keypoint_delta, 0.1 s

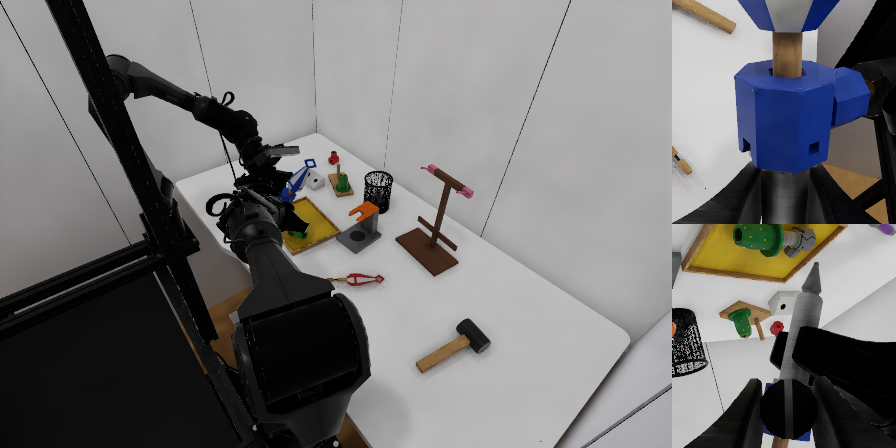R -115 451 543, 3 62 79, -91 -30 27, 21. L -119 485 599, 46 48 -75, -70 -32 -64, 18. Camera 696, 0 67 75, 100 0 0

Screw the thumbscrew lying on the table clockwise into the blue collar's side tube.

R501500503479494506518506495 L500500499511505511487494488
